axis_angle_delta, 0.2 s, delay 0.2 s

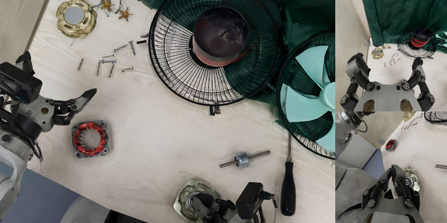R 208 -66 87, 27 94 -19, 69 -33 -64, 0. L 354 242 214, 95 -14 -27, -15 -99 -2, 120. Camera 236 4 926, 15 5 -99, 32 -95 0

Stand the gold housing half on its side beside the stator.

right position: 0.0 -0.2 0.1; rotation: -0.74 -0.43 0.51 4.0; gripper: 4.1
